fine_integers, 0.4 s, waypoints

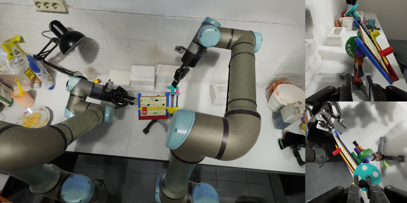R 486 -130 361, -38 40 -83, 71 -45 -54, 14. L 444 93 241, 9 -86 -50, -100 -10 -1, 27. Camera -96 -38 1053, 56 2 -83, 6 -100 2
48638,-12966,36069,-22790,-11904,2120,1401,44448,9335,24075,16675,-15201,9735,2737

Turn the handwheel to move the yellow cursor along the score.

49825,-13947,35236,-22792,-11902,2124,0,44445,9334,24065,16674,-15202,9737,2721
